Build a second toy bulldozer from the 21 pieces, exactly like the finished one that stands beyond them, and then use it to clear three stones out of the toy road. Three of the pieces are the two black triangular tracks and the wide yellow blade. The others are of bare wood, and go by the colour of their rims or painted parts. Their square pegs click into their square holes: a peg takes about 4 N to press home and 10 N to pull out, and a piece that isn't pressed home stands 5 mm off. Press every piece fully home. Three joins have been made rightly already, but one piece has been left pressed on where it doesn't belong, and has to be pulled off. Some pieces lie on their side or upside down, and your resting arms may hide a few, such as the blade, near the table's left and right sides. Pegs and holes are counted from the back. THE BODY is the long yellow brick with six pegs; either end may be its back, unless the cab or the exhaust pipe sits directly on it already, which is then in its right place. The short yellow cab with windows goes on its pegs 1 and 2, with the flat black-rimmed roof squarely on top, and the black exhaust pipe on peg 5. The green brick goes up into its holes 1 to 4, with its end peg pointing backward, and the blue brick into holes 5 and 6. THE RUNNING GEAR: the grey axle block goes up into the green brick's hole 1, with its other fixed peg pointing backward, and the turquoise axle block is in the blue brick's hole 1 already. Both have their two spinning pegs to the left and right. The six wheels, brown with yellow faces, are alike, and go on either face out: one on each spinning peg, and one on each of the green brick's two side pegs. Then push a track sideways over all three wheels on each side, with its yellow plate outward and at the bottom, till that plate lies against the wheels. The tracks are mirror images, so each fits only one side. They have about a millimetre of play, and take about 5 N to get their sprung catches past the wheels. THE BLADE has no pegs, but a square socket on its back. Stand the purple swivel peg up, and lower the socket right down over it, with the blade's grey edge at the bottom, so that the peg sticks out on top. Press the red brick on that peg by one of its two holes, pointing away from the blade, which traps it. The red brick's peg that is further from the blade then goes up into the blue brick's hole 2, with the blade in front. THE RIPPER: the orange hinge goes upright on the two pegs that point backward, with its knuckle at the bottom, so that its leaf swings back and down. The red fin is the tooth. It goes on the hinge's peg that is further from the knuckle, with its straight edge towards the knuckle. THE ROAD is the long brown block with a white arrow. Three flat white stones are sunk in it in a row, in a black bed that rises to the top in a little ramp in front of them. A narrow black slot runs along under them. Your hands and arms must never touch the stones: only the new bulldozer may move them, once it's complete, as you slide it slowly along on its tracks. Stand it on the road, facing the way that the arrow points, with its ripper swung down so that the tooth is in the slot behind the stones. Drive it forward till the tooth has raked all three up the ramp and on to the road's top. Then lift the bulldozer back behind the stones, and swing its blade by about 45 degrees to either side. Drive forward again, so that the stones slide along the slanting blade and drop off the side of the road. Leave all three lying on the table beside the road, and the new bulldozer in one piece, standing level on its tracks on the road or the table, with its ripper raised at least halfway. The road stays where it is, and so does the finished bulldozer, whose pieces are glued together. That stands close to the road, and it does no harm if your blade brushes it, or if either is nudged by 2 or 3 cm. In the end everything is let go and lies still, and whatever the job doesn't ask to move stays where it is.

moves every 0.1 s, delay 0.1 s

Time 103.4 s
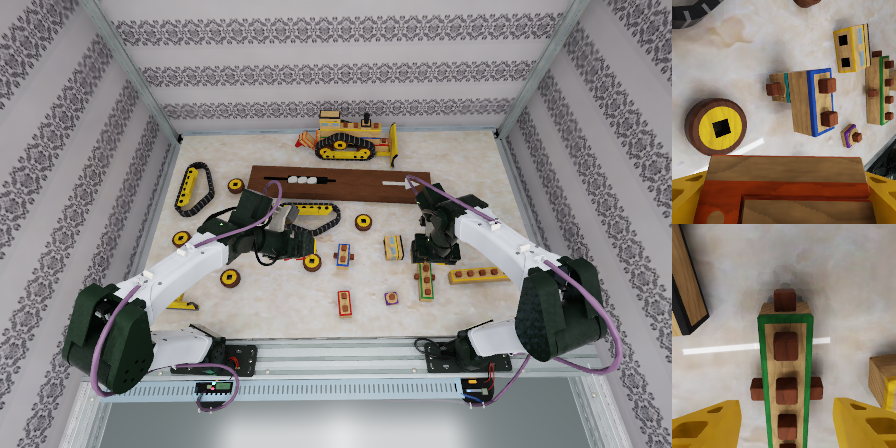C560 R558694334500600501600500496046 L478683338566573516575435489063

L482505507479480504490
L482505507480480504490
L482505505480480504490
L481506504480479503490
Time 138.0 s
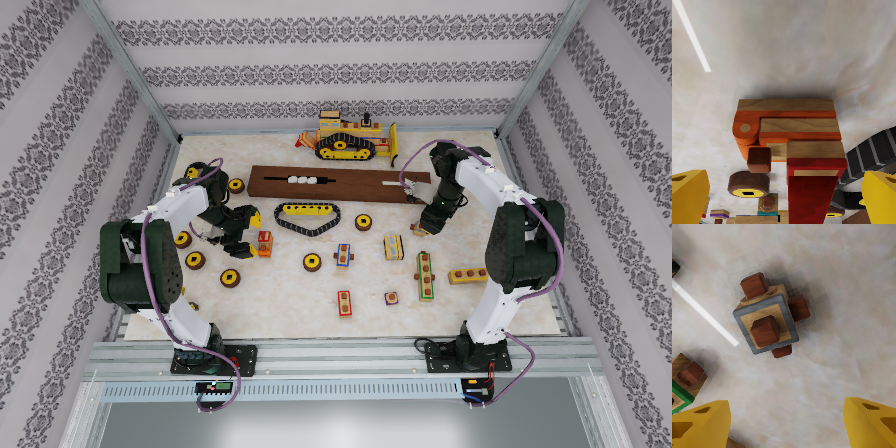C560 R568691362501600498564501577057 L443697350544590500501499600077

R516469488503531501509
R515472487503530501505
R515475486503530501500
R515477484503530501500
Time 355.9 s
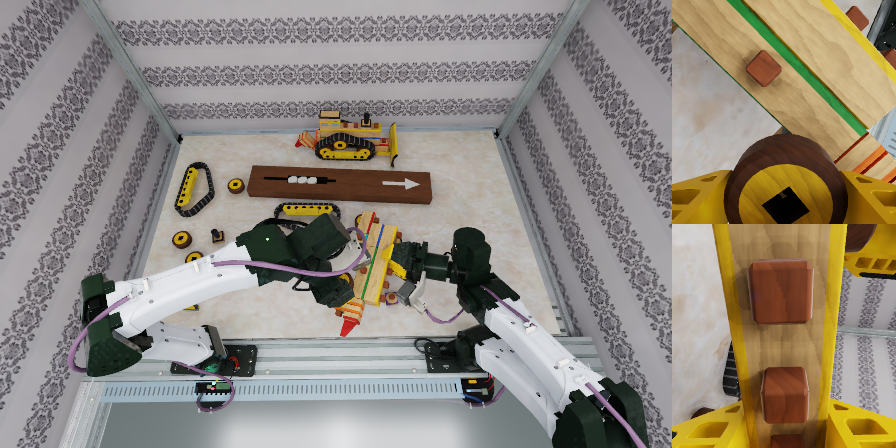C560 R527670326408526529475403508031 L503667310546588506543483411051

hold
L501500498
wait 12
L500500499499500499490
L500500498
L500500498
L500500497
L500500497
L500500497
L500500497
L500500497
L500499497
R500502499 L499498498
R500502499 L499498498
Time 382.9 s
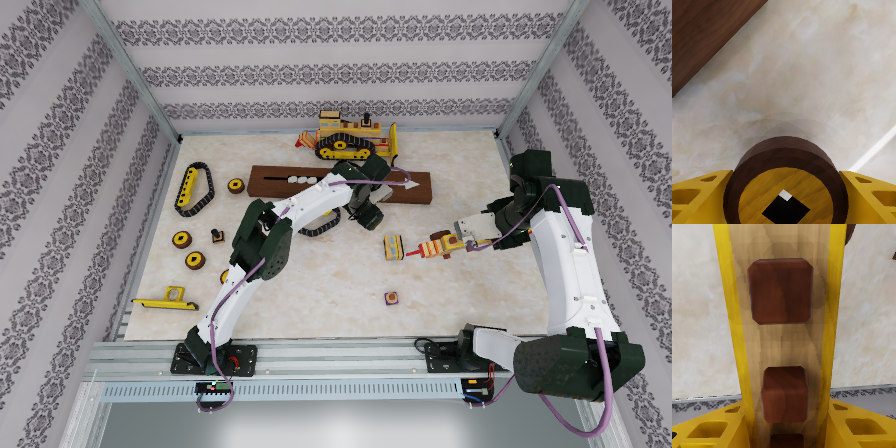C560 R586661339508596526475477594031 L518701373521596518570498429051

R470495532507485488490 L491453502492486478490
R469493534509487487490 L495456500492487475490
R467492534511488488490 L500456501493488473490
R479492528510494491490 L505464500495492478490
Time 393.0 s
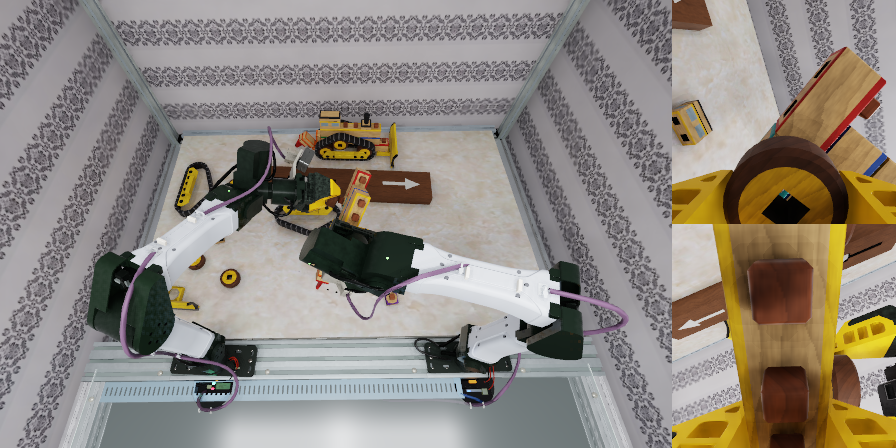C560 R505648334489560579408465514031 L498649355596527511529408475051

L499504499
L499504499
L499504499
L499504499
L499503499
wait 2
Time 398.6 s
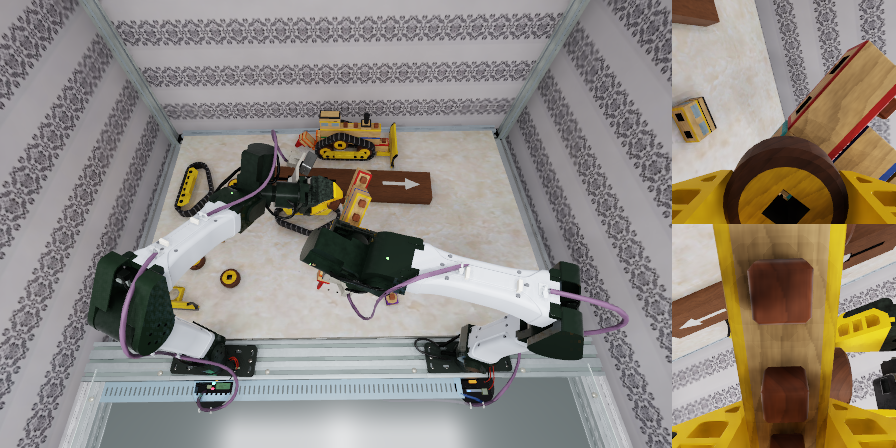C560 R506648334490560579407465514031 L499651355595530512532408477051

L502496500
L502497500
L502497500
L502497500
L502497500
L502497500
L502497500
L502498500
hold
R501502500
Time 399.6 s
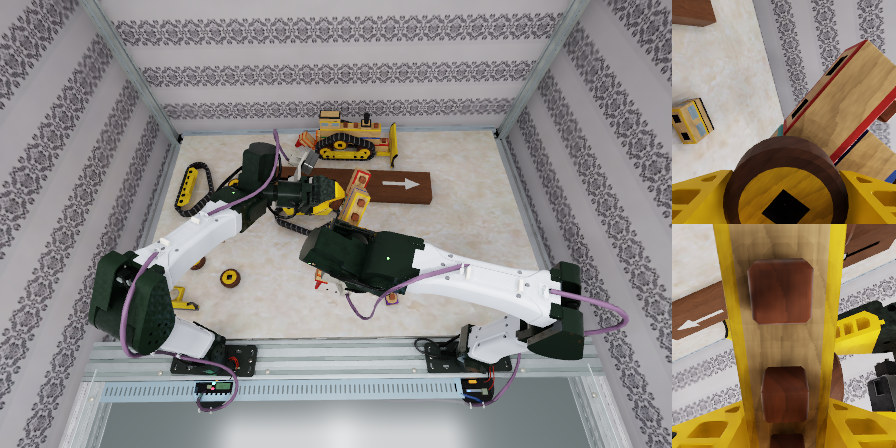C560 R505648334489560579408464514031 L500650354595529511531408476051

R501502500
R501502500 L499497501501502498490
R501502500 L499497501
R501502500 L499496501501502498490
L498495502
L498494502
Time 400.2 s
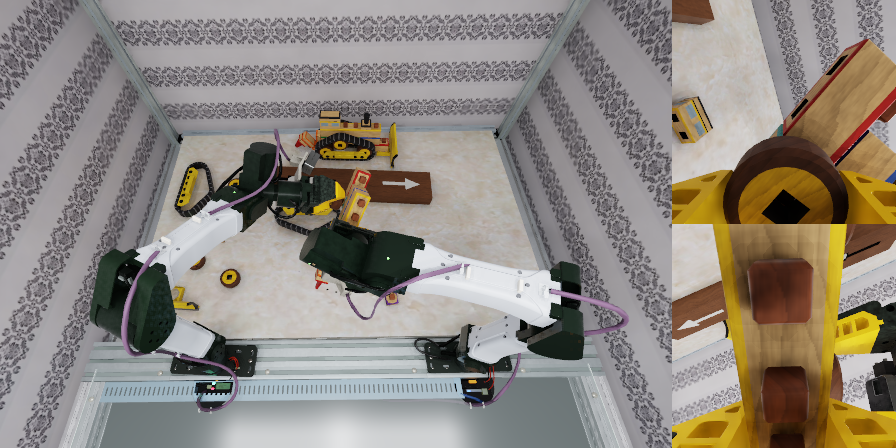C560 R505648334489560579408464514031 L501650354595529510531408476051

L498495502
R500502499 L497495501
R500502499 L497496501
R500502499 L497496501
R500502499 L497496501
R500502499 L497496501
R500502499 L497496501
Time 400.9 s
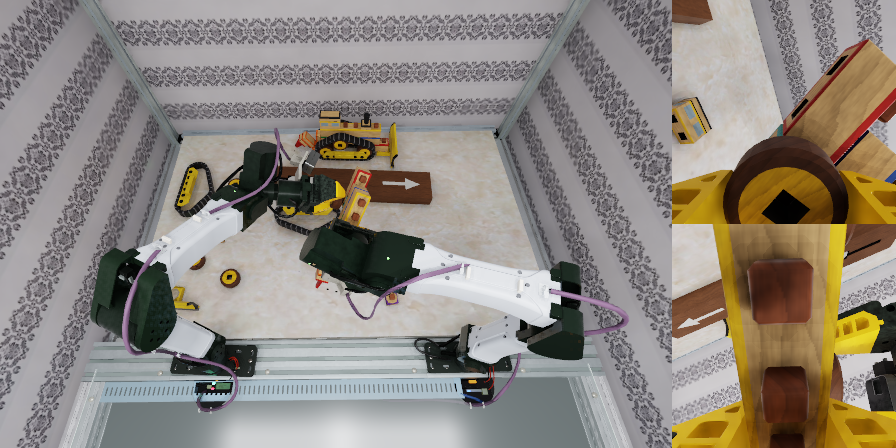C560 R505647334489559580408464514031 L501650355595529510530408476051

R500502499 L498496501
R500502499 L499496500
R500502499 L499496500
R500502499 L499496500
R500502499 L499496500
R500502499 L500496500
R500502499 L500496500
L500496499
R500502499 L500496500
R500502499 L500497500
L500496500
L500497500
L500497500
L500497500
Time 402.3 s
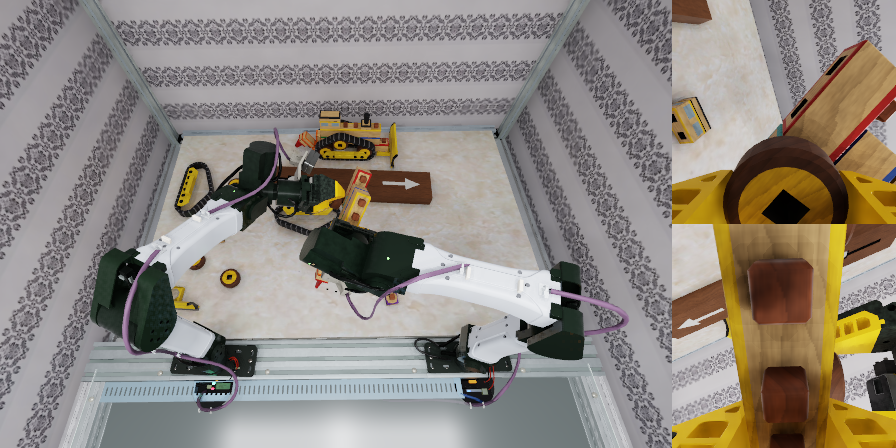C560 R505647334489559580408464514031 L501650355595528509530408476051

L500497500
L499497500
L500497500
L500497500
L500497500
R493497499500499504490 L505502496500502500490
R485492499501497508490 L510507492497503500490
R478487499501496511490 L510509491496503501490
R474484499502495514490 L511511489496503501490
R471481499502495516490 L511512488496504501490
R471481499502495516490 L510511489496503501490
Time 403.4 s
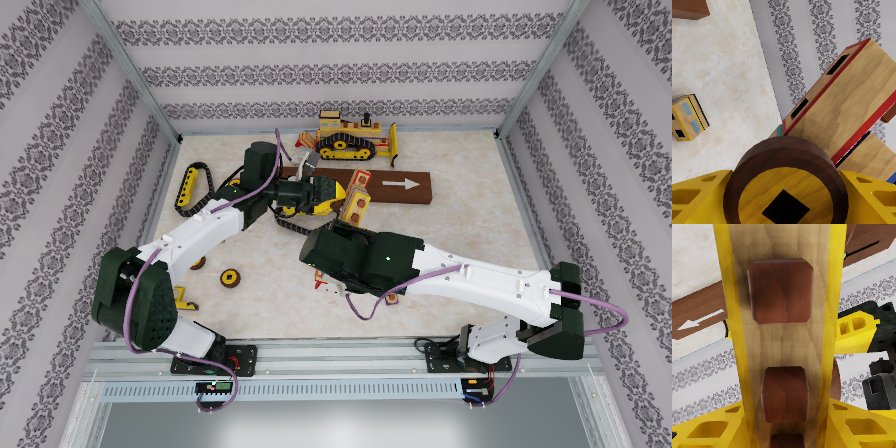C560 R505647334489560579408464514031 L501650354596528508529407477051

R468479499503495517490 L511512488495504501490
R466477499503494518490 L511512487495504502490
R465476499503494519490 L511512486495504502490
R463474499503494520490 L512513485495505502490
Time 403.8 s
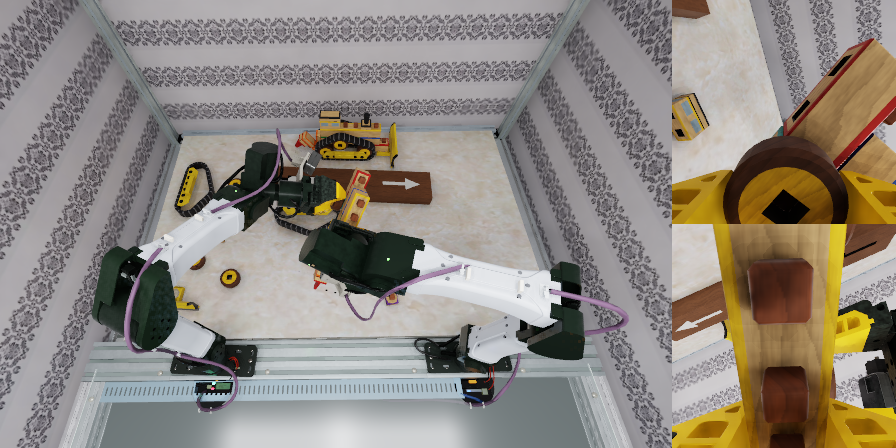C560 R505647334488560579408463514031 L501651354596528508529407477051

R461472499504493522490 L512514484494505502490
R459470498504493523490 L513515482494505502490
R459470499504493523490 L513515483494505502490
R459470499504493523490 L513515483494505502490
R459470499504493523490 L513515483494505502490
R459470499504493523490 L513515483494505502490
R459470499504493523490 L513515483494505502490
R459469499504493523490 L513515483494505502490
R459470499504493523490 L513515483494505502490
R459470499504493523490 L513515483494505502490
R459470499504493523490 L513515483494505502490
R459470499504493523490 L513515483494505502490
R459470499504493523490 L513515483494505502490
R459470499504493523490 L513515483494505502490
R468476500503495518490 L513513487495505501490
R475482501503496514490 L512511490496505500490
R481486501502497511490 L512510492496505499490
R484490501502498509490 L512508494497504499490
R484490501501498509490 L511508494497503499490
R486492502501498508490 L509506496
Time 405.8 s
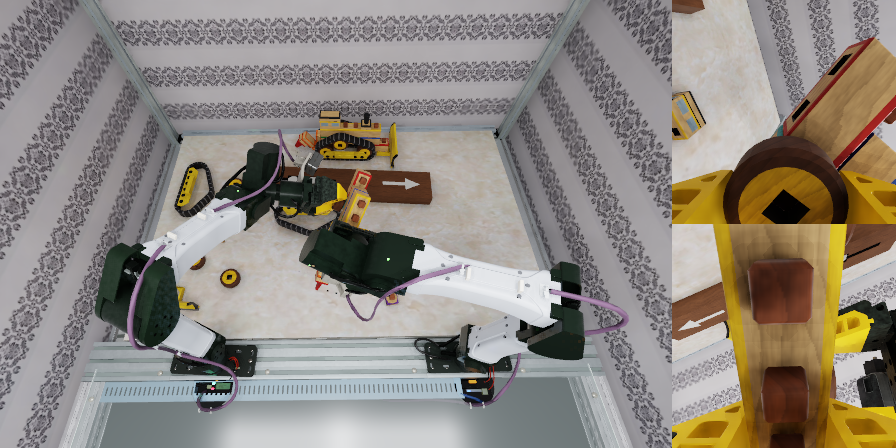C560 R505648334489560579408465514031 L502651354596527505527406477051

R489493502501498506490 L507504498499501500490
R491495502501499505490 L506503499
R493496502501499504490 L505502500500499500490
R495498502501500503490 L505501501
R498499503500500501490 L504500502501498500490
R499500503 L503500502
R499500503 L503500502
R499500502 L503500502
R499500502 L503500502
R499500502 L504500502
R499500502 L503500502
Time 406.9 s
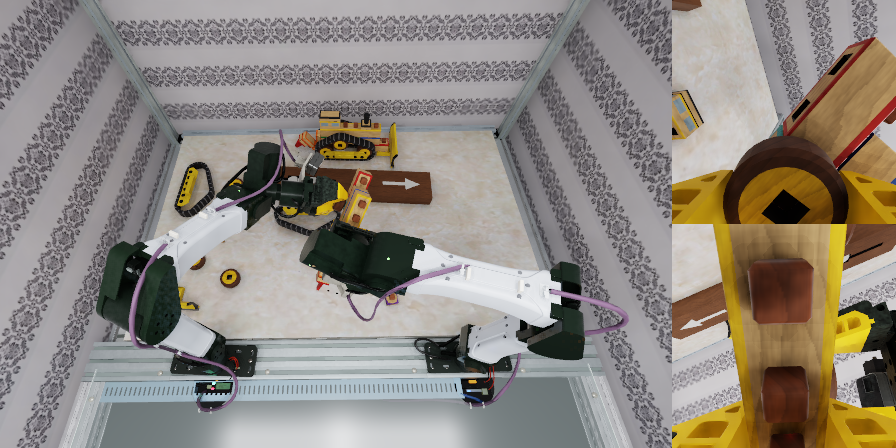C560 R506648334490560579407465515031 L503651354596526504526406477051

R499500502 L503500502
R498500502 L503501501
R498500501 L502501501
R498500501 L502501501
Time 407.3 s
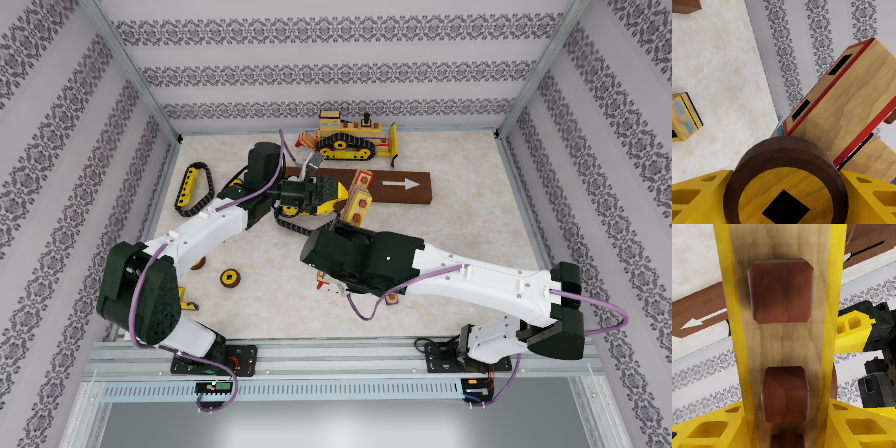C560 R506648334490560579408465515031 L503651354596526505526406477051

R498500501 L502501501
R498500501 L502501501
R498500501 L502501501
R497500501 L502501500
R497500501 L502501500
R497500500
R497500500
R497500500
R497500500
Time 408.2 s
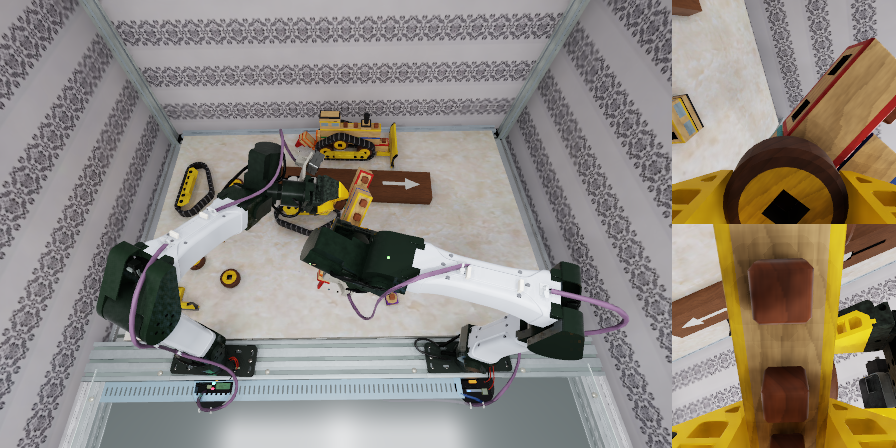C560 R506648334491560579408465515031 L503651355596526506527406477051

R497500500
R496500499
R496500499
R496500499
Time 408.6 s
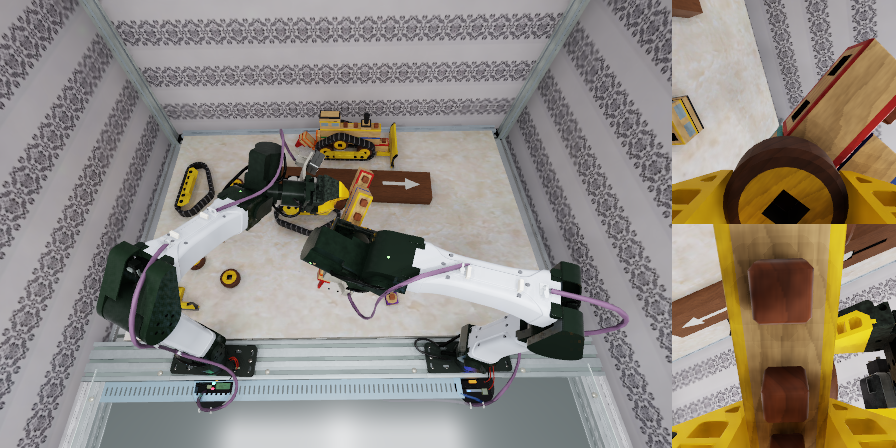C560 R506648335491560579408465516031 L503651355596526506527407477051

R496500499
R496500499
R496500499
R497500499
R497500499
R497500500 L500501499500500500514
R497500500 L500501499500500500514
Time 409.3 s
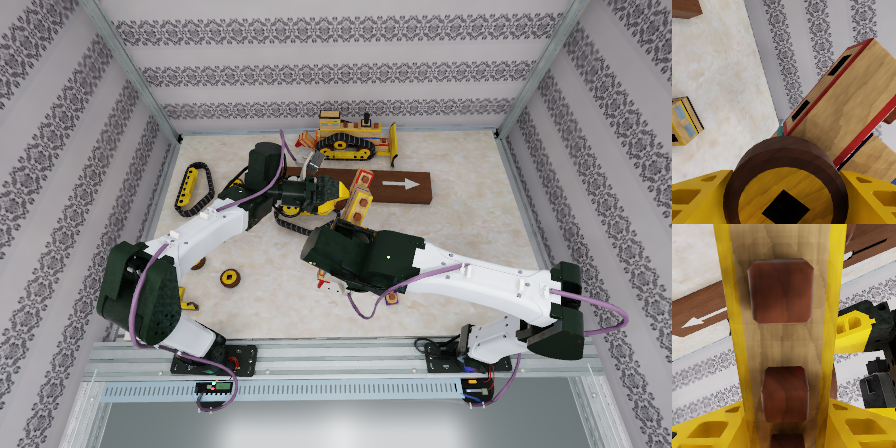C560 R506648335491560579407465515031 L503651355596526506527407476051

R497500500 L500501499499500500512
L499503499
L498505498497500502500
L498504498497500502500
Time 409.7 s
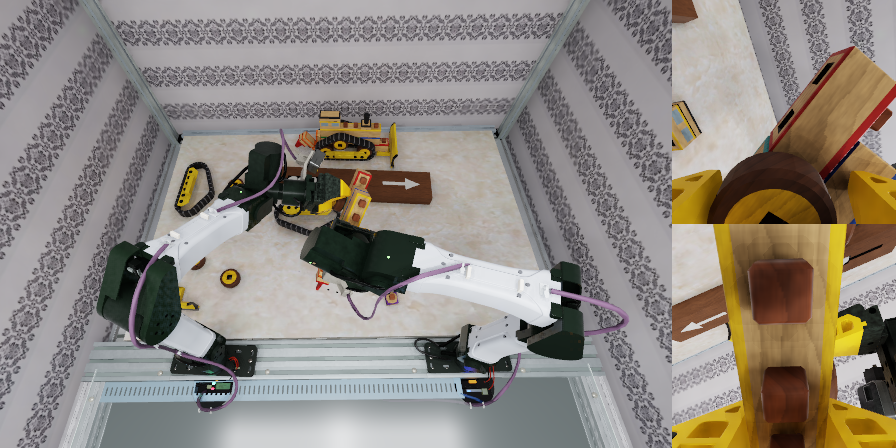C560 R506648334489561578408465515031 L504650355597525507526407474063

L498505498497500502500
L498505498497500502500
L491503498497500502500
L483501497497500502500
L471495499496499503500
L460489500495497504500
R503499501 L457478504492492508500
R509500502502503496490 L458467509490487511500
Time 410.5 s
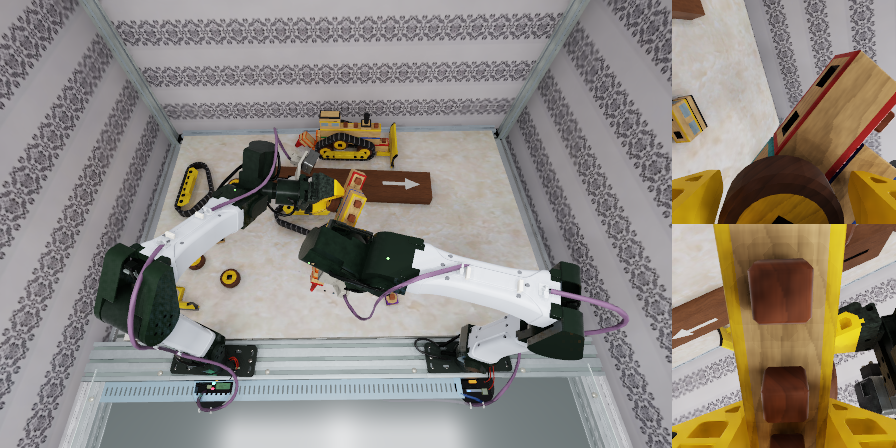C560 R503648334485561578409461512031 L499650356596526507527407477063

R512501503501504495490 L460463506488484513500
R512502502501504495490 L458467501485482515500
R513502502501504495490 L454485497483479518500
R513502502501504495490 L450503496480478520500
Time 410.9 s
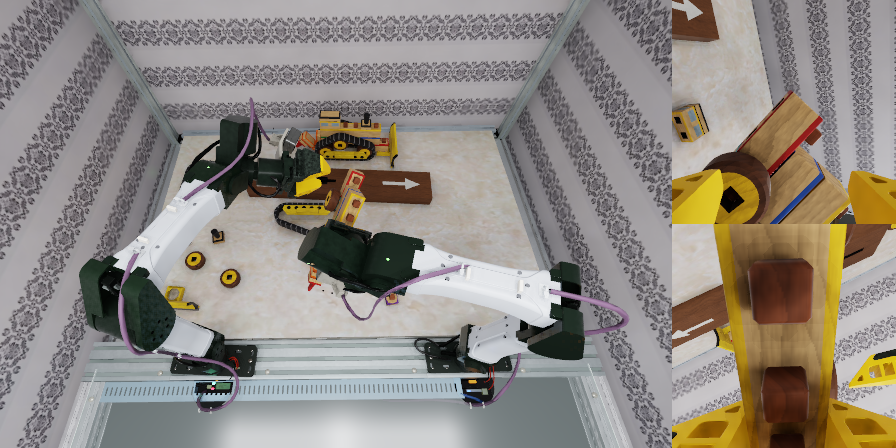C560 R502647334484560578409460512031 L490634360592535518537408486063

R513502502501504495490 L448523493479478521500
R513502502501504495490 L447532493478478521500
R513502502501504495490 L446534490480478521522
R512502502501504495490 L446532487481479521522
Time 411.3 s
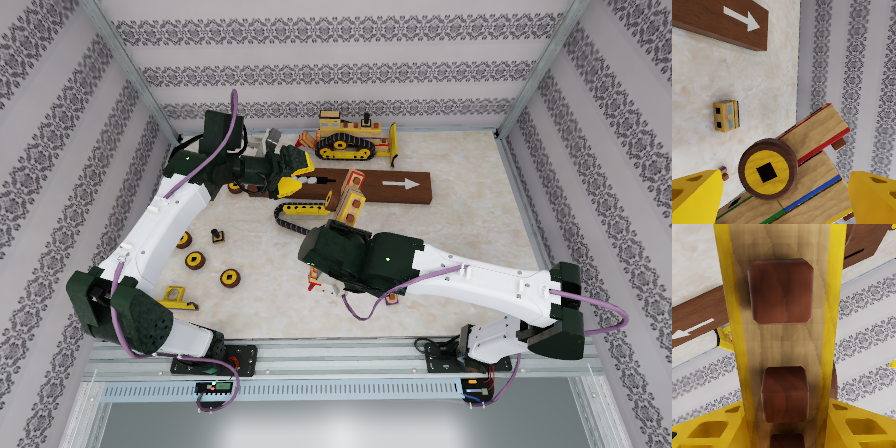C560 R503648334485561578409461512031 L479641361581552527552415508074

R510501502501503496490 L444531483482479521511
R507500502501503498490 L443532480481479521500
R505500502 L442533475480479522500
R504500503 L441536471478479522500
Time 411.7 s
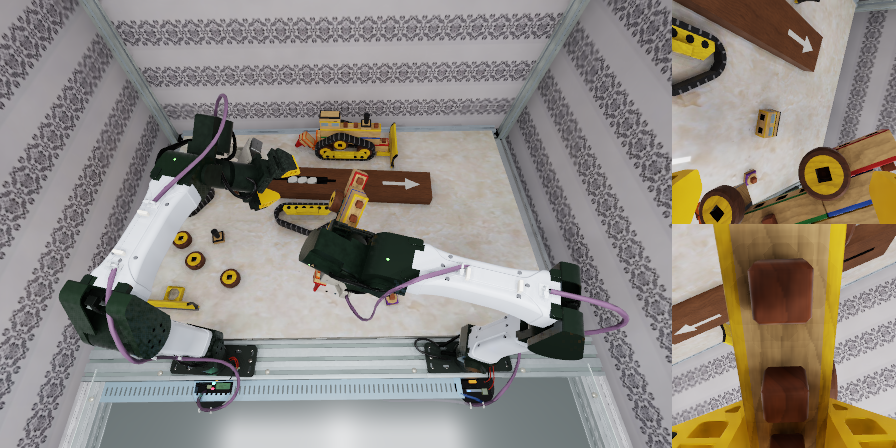C560 R504648334487561578408463513031 L469646360569565533561424523085

R504500502 L440536466477480522500
R504500502 L439534463477480522500
R504500502 L452526466480485517500
R504500502 L453523462480486517500
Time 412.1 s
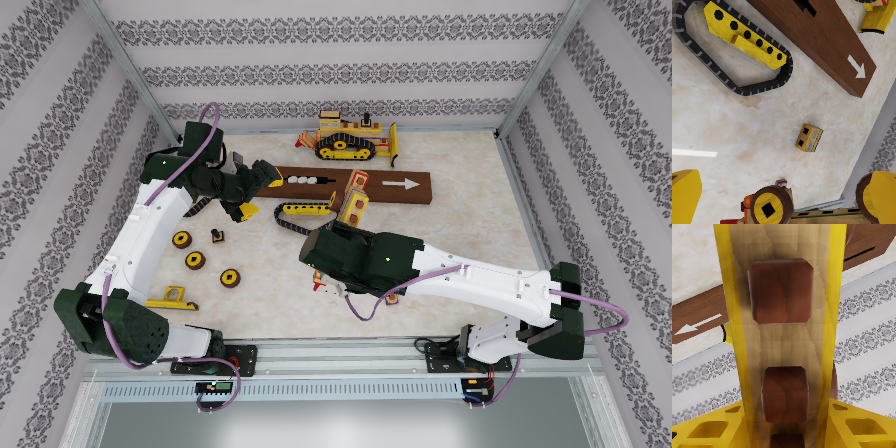C560 R504648334487561579408463513031 L456654356550580533567440544085

R504500502 L451523458479485518500
R504500502 L456520461481487516500
R503500502 L455522458481487517500
R502500501 L453525455480487518500
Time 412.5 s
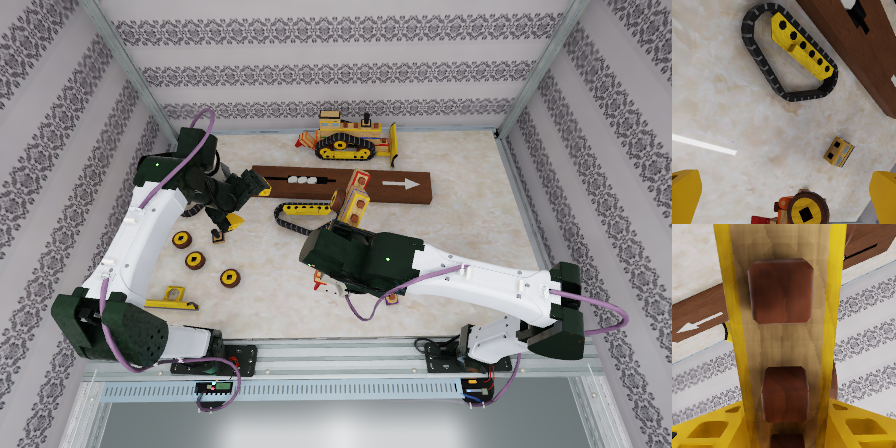C560 R505648334488560579408464514031 L448658351538588529569452554085

L456524456480487516500
L458529457481488515500
L460534457481489515500
L460539456481489515500
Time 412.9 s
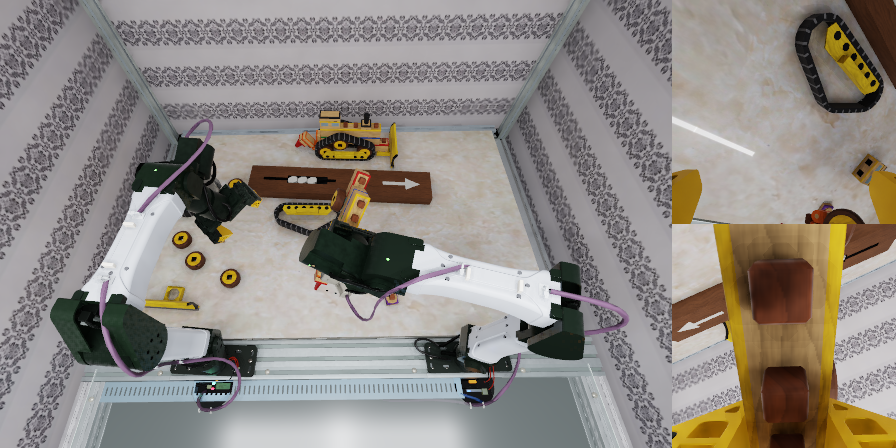C560 R505648334488560579408464514031 L441665346528593523569464563085

L460539458482489515500
L461537460485490515500
L462535463487490515500
L465533464488491514500
